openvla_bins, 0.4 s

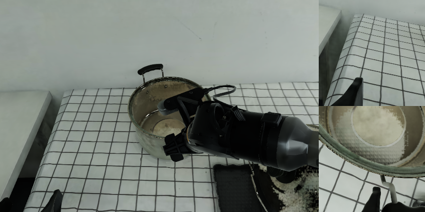R 80 76 514, 3 21 98, 94 -35 5, 79. L -243 181 430, 0 -50 87, 98 -18 -11, 100. Camera 572, -4 -68 -73

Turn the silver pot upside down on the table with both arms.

144 122 132 124 92 88 97 142 112 121 112 128 165 255
